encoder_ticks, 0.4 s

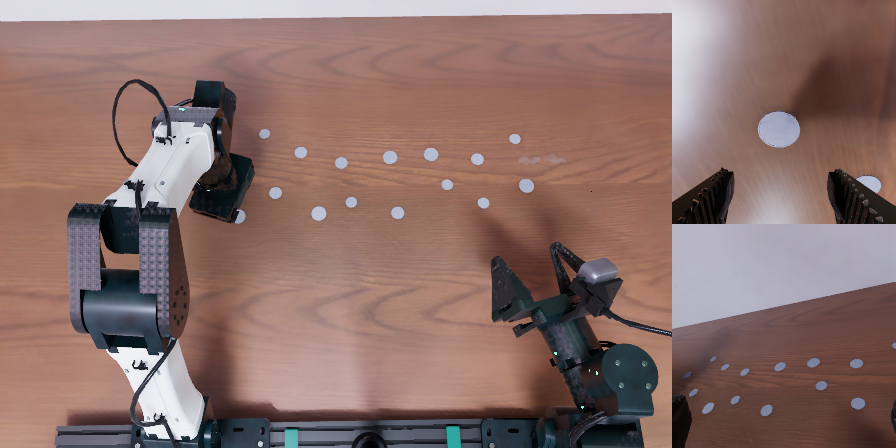R joints -1 1 1 -4 -21 18, 233 -199 187, 94 33 -7, 29 -90 -34, 96. L joints -4 116 81 -56 2 -75, 367 227 50, -2 0 -100, 95 -31 -2, 38. Camera 30 25 906, 33 4 -94, 0 -100 -4
2036,2065,2062,2001,1814,2254,96,1998,3373,2972,1414,2066,1191,38

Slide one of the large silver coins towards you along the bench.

2036,2065,2062,2001,1814,2254,96,2029,3395,2946,1460,2065,1222,38
